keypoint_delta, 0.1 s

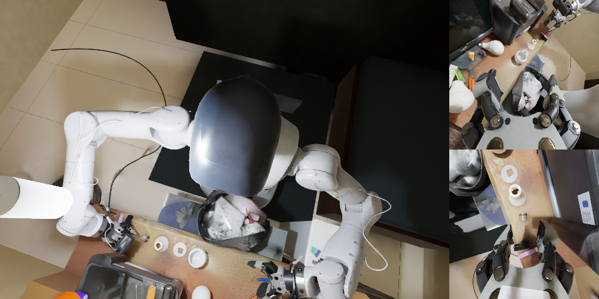R -394 978 -66, 46 83 -32, -58 0 -81, 51. L 97 836 -176, -88 48 -5, -28 -44 85, 94. Camera 1123, 0 95 32, 100 0 0

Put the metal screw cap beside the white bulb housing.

done
